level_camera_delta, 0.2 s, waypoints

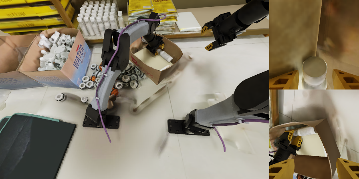R 300 299 387, -16 89 43, 29 46 -84, 50. L 146 492 552, 54 83 14, 66 -52 54, 39. Camera 482, -4 89 45, 100 5 0

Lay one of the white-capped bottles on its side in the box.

R500500500500500500500 L481443496498499501501
